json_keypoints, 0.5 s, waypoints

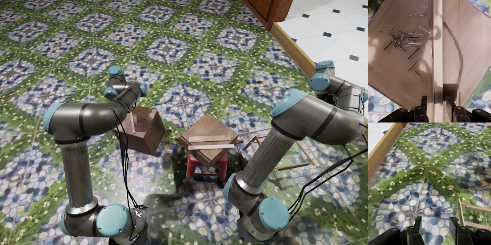R 444 -740 436, -54 -26 -80, -36 93 -7, 45. L 726 391 290, 0 0 -100, -23 97 0, 32. Camera -127 20 1312, 57 0 -82, -3 -100 -2
{"right": {"points": [509.1, -708.8, 531.6, 455.6, -770.9, 438.0, 432.4, -709.9, 433.7]}, "left": {"points": [725.7, 390.8, 410.5, 719.7, 416.0, 290.4, 731.7, 365.1, 290.5]}}

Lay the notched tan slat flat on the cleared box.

{"right": {"points": [509.1, -708.9, 531.7, 455.5, -770.8, 438.1, 432.4, -710.1, 433.9]}, "left": {"points": [725.6, 396.1, 384.9, 719.0, 421.4, 264.9, 731.5, 370.4, 264.9]}}
